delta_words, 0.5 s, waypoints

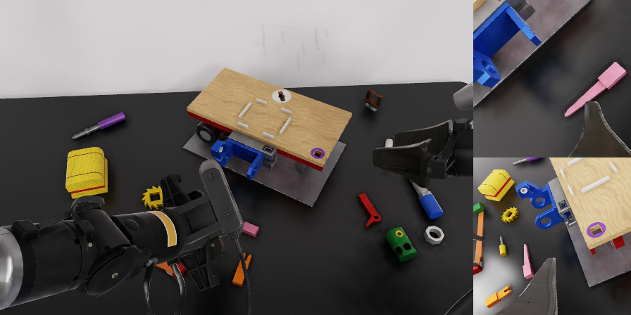R 199 413 340, -77 44 46, 63 40 67, 80. L -40 482 267, 45 73 51, 36 38 -85, 35. Camera 567, -2 78 62, 100 3 0

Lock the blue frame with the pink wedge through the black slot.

R open 1 L right 17 up 10 near 2 tipnear 3 cw 16 tipleft 18 close 1
